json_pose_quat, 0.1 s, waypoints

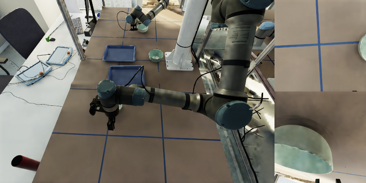R 429 -570 87, -29 -77 -57, 96 -22 -19, 30. L 525 790 249, 3 0 -100, -6 -100 0, 87. Camera 382 1126 999, 2 -59 -81, -100 -3 0
{"right": {"position": [0.429, -0.570, 0.087], "rotation": [0.219, 0.663, 0.586, -0.411], "gripper": 0.030}, "left": {"position": [0.525, 0.790, 0.249], "rotation": [0.002, 0.999, -0.029, 0.013], "gripper": 0.087}}

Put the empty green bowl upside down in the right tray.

{"right": {"position": [0.429, -0.570, 0.059], "rotation": [0.221, 0.663, 0.584, -0.413]}}
